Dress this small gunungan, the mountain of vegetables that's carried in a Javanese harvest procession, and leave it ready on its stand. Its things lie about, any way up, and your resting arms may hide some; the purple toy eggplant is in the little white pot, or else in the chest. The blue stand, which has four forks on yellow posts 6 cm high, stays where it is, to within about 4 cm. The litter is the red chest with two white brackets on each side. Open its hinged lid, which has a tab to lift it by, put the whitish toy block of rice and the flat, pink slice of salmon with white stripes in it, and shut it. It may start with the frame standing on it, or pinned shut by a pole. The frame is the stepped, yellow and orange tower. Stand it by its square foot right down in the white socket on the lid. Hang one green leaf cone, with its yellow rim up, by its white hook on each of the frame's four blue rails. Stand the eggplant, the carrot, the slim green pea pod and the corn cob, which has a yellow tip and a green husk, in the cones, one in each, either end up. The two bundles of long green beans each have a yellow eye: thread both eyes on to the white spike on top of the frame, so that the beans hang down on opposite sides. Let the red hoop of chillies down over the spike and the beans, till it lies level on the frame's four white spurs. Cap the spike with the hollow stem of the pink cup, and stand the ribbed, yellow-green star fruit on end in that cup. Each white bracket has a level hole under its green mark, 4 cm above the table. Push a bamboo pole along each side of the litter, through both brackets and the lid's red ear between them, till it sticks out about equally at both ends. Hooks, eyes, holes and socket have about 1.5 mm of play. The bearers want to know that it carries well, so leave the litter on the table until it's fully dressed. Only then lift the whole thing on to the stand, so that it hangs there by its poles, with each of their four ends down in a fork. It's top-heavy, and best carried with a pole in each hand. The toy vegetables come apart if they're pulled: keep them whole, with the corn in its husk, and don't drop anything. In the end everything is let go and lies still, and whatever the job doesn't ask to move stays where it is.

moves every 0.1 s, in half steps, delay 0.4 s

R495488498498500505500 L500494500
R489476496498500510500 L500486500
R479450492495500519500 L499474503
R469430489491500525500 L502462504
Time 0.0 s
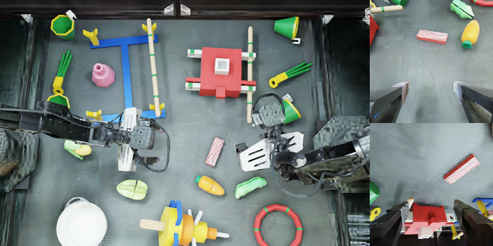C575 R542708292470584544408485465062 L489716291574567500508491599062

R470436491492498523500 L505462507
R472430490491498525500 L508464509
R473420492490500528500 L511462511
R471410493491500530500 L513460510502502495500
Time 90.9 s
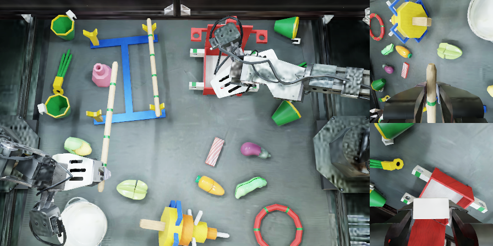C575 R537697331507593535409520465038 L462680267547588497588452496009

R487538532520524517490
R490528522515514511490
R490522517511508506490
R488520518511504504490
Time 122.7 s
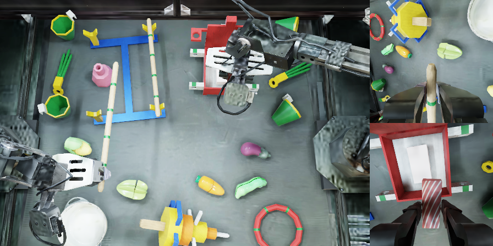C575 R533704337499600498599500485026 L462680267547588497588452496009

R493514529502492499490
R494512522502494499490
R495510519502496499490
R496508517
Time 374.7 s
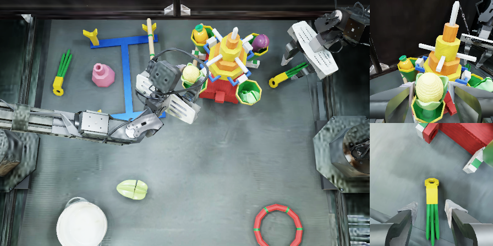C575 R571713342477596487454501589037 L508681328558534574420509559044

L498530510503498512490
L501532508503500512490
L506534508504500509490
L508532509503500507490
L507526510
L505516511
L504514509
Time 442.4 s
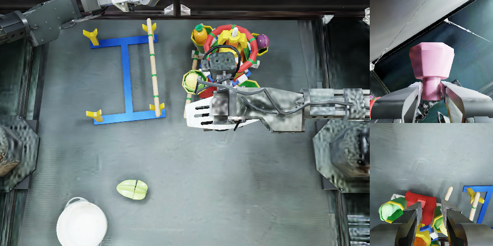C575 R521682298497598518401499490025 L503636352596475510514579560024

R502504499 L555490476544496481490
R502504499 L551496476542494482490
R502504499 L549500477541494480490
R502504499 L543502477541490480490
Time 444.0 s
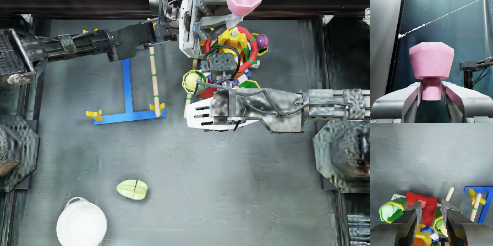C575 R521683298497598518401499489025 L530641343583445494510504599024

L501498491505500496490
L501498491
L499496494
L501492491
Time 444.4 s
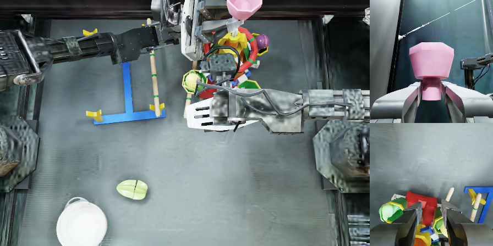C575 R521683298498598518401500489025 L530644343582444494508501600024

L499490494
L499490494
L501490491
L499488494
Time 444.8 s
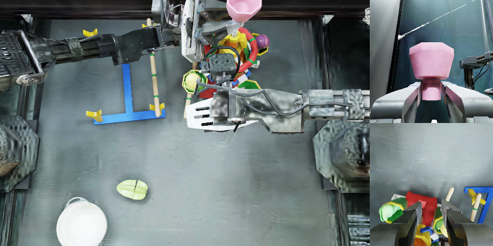C575 R521683298498598518401500489025 L530645342582443494509501600024

L499490494
L499490494
L499490494
L499490494
L499490494
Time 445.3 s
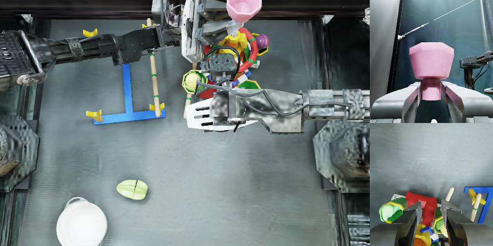C575 R521683298498598518401500489025 L530645342582443493508501600024

L499490494
L500490496
L499490498
L497494499
L497496499
L497496499
L500496500
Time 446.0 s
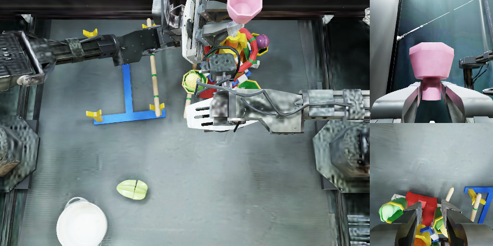C575 R521683298498598518401500489025 L531644342582443493509500600024

L500496500
L500496500
L500496500
L500496500
L500496500
L497496499
L497496499
L497496499
L497506499
L497514499
L498518501
L500522500
L501530502
L502538504
L502542504
L502546506496502506490
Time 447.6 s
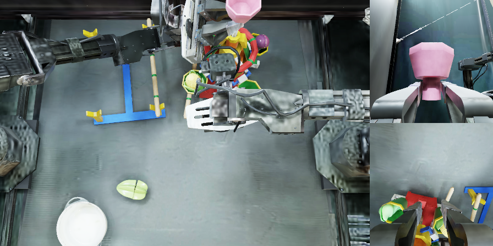C575 R521683298498598518401500489025 L530643341580441492509498600024

L502540504498502505490
L502536506498500505490
L501530508496500506490
L501528508498500505490
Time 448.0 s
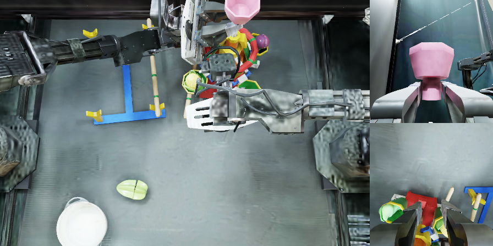C575 R521683298498598518401500489025 L530645341580441492509498600024

L501528508498500505490
L501528506496500506490
L501526506
L501528506495500504490
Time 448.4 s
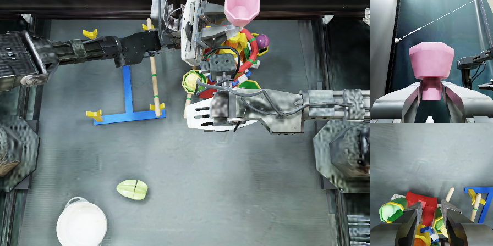C575 R521683298498598518401500489025 L530646341580441491509498600024

L501524508
L501526508
L501528508496498506490
L501528506498500505490
L501526506
L501526506
L501526508498498505490
L501526506496500506490
L501526508496498506490
L501532508496500506490
L502536510496500506490
L500534511496500506490
L502540510494500507490
L500542511495500509490
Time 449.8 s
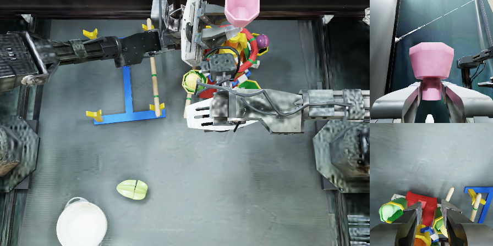C575 R521683298498598518401500489025 L530646341580441491509498600024

L500542511495498509490
L501536513494498507490
L500534511496498506490
L500532511496500506490
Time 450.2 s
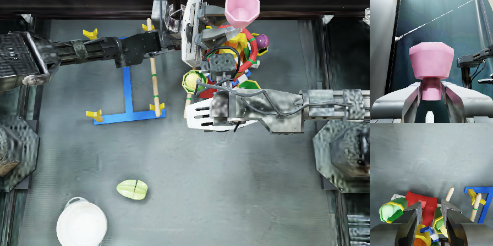C575 R521683298498598518401500489025 L530648341581442491509499600024

L500532511496500506490
L500530511496500506490
L500528511496498506490
L500528511496498506490
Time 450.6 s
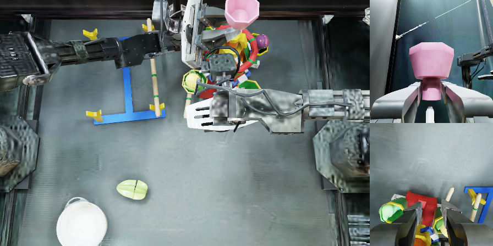C575 R521683298498598518401500489025 L530649341581442492509499600024

L499528509496500506490
L499528509498500505490
L499526509496500506490
L498526512495498504490
L498526512495498504490
L499526509496500506490
L499528509498500505490
L499528509
L498526510496500506490
L498526512495498504490
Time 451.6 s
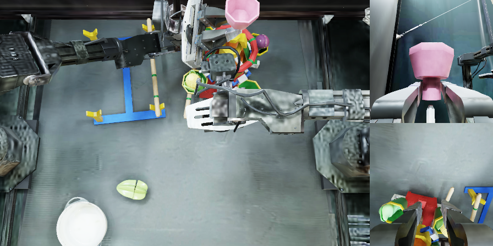C575 R521683298498598518401500489025 L530649341581442492509499600024

L498530512496498506490
L498532510496500506490
L498538510498500505490
L498542512496498506490
L499542513496498506490
L499542513496498506490
L498544512496498506490
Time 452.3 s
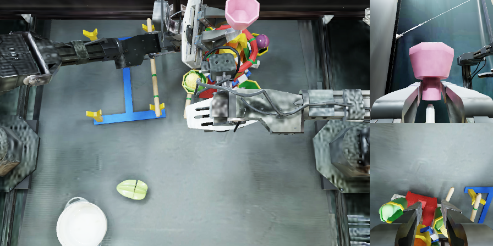C575 R521683298498598518401500489025 L530649341581442492509499600024

L498542512498498505490
L498542512498498505490
L498540512496498506490
L497534512498498505490
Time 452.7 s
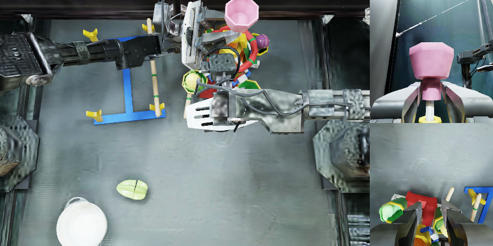C575 R521683298498598518401500489025 L530652341581443492510500600024

L497530512498498505490
L497530512496498506490
L498530512496498506490
L498530512498498505490
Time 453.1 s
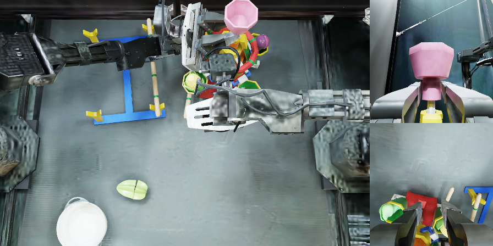C575 R521683298498598518401500489025 L530653341581443492509499600024

L498530512498498505490
L498530512496500506490
L498528512496500506490
L497526512498498505490
L497526512498498505490
L497526512496498506490
L497526512496498506490
L497526512
L497524512
L498524512
L497524512
L497524512
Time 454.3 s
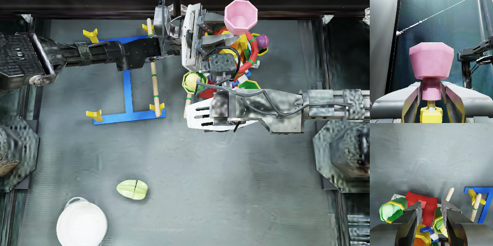C575 R521683298498598518401500489025 L530654341582443492509500600024

L496524511
L497524512
L497524512
L497524512
L497524512
L497524512
L498520510
L499516507
L500508504
L500508504
L500508504
L500508504
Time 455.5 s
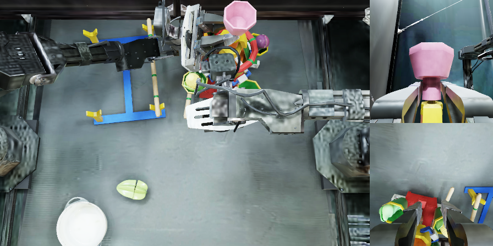C575 R521683298498598518401500489025 L530656342583444493509500600024

L500508504
L500506504
L499504503
L499504503
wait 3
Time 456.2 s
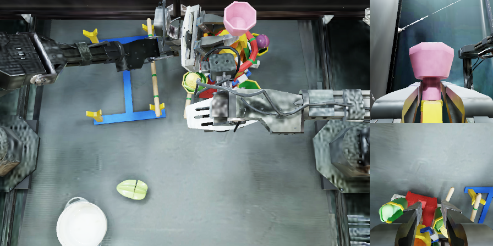C575 R521683298498598518401500489025 L530657342583445493509501600024

L500500500500500500538
L500502500500500500538
L500500500500500500530
L499498498500500500510
hold
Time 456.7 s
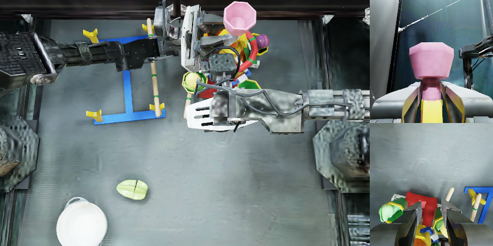C575 R521683298498598518401500489025 L530657342583445493509501600030

hold
L499496498
L500494500
L500494500
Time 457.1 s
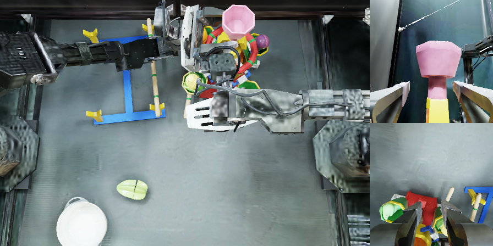C575 R521683298498598518401500489025 L530658342583445494508501600060

L500494500
L500494500
L496496500
L491496499
L476498499
L463494501
L447490503
L438486503
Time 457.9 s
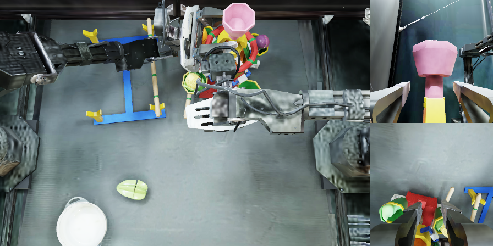C575 R521683298498598518401500489025 L530658343584445494508502600060

L445488499
L454490498503502497500
L461476495504508500500
L465464493504512505500
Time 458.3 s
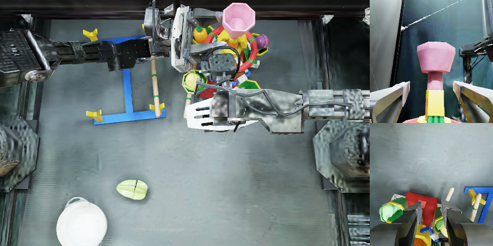C575 R521683298498598518401500489025 L522660344584446495508503600060

L460442493506518513500
L456430488507522521500
L466444491507516517500
L464448483509514520500
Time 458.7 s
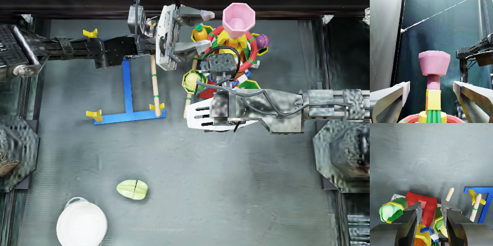C575 R521683298498598518401500489025 L516659344584446492511502599060

L460448473510516528500
L466452476509512522500
L466454471513510525500
L465456459513510531500
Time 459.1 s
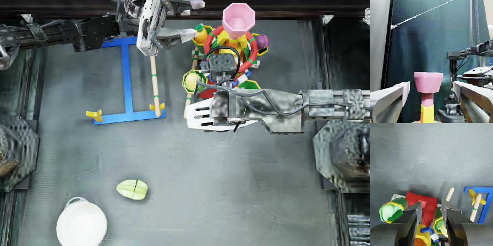C575 R521683298498598518401500489025 L509649343588457480523502597060

L470460465513506525500
L475464456513504525500
L476468445514504529500
L478470444513504525500
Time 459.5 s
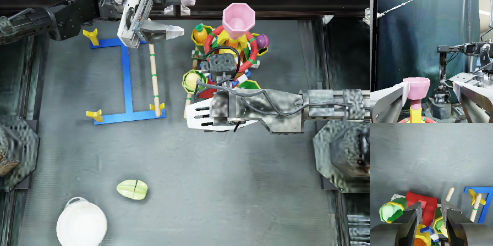C575 R521683298498598518401500489025 L503640337592474470531502595060

L482476434515504524500
L486482421514504527500
L487482414516506526500
L487492414516506526500
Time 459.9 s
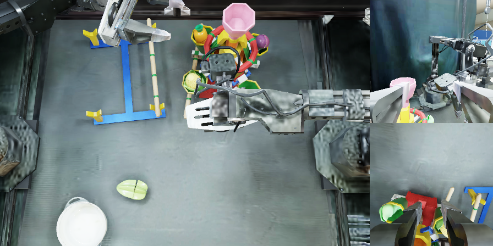C575 R521683298498598518401500489025 L497634330594491468533500595060

L485502415514504527500
L486506417514504527500
L487522419510504528500
L486532421511504530500
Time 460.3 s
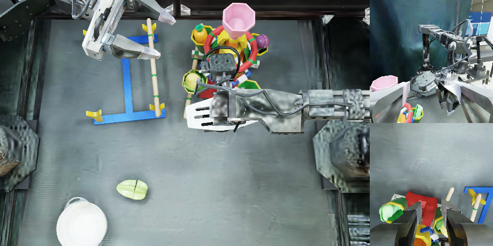C575 R521683298498598518401500489025 L494631317593510465535498594060

L488536431510502528500
L488546436508502529500
L488560442507502532500
L491558449507502527500
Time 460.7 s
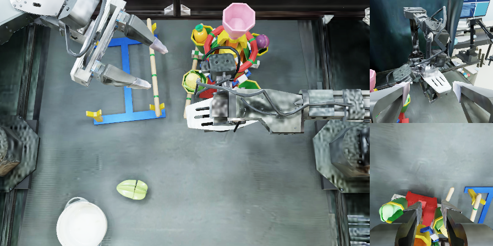C575 R521683298498598518401500489025 L491633303589528465537499593060

L492562456507500527500
L492570456506498530500
L492568460506500528500
L492570462506500528500
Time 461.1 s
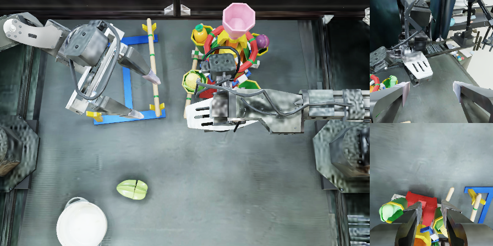C575 R521683298498598518401500489025 L488641293582545466537503593060

L492578466506498530500
L492578466506498530500
L494582466506498530500
L492586466507498532500
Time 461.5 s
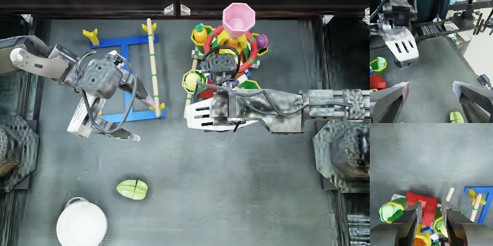C575 R521683298498598518401500489025 L485652287574560468535506593060

L490588467507498532500
L490588467507498532500
L488588468508498529500
L486590467509498531500
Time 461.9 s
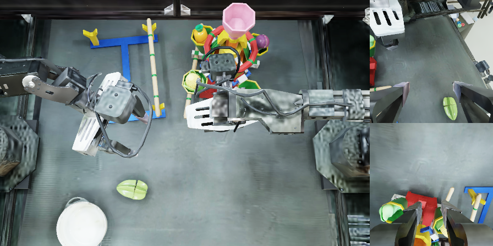C575 R521683298498598518401500489025 L482664282563573472530510595060

L483588466511498530500
L481588465510498528500
L480588463510498528500
L486564473509500520500
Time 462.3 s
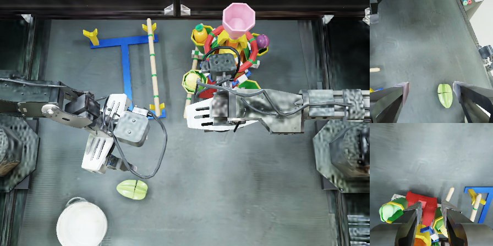C575 R521683298498598518401500489025 L479678277549584477525512596060

L484562474511500519500
L479570472511498521500
L472582466513498525500
L480562474511500519500
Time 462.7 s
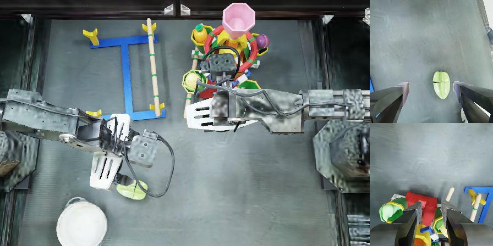C575 R521683298498598518401500489025 L476691272536592482520511597060

R489502505499500498500 L479562476511500519500
R478504509498500494500 L472570475513498520500
R476506510498502494500 L471566473512500519500
R459514520498504494500 L477552477511504515500
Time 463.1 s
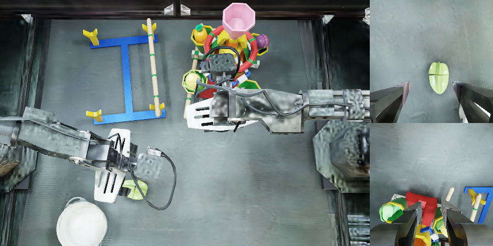C575 R521683298498598518401500489025 L472701268525596489516507598060

R439522530497504493500 L483542486509502511500
R442522532497502493500 L486534488508502509500
R440524537 L490524491507504506500
R435526541498502501500 L495516493
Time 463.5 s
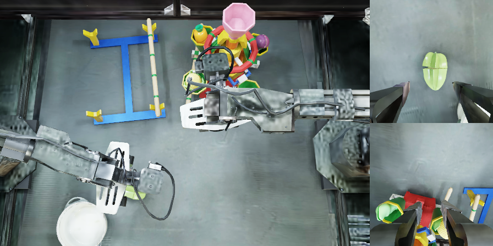C575 R517684298500599517401502489025 L468710265515599495513503599060

R430530545 L496512495
R450520537497504503500 L498510496
R451518538498504505500 L498510494
R443520544499502507500 L498510494
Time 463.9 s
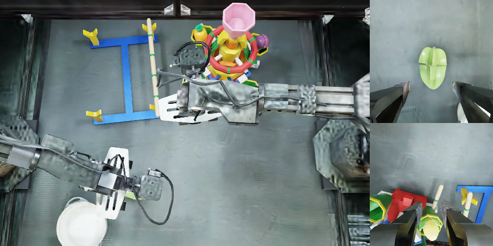C575 R508688303504599516401505489025 L466713264512599498513501599060

R434522550501502508500 L498510494
R451516543501502506500 L498510494
R456514540502502506500 L498510494
R460514539502500506500 L498508494
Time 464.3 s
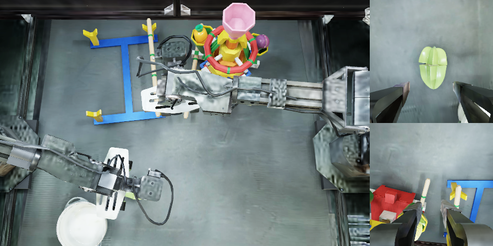C575 R497693309502599515401504490025 L466713264512599498513500599060

R464514537502500506500 L501504497
R469512535502500506500
R478506529
R482506523
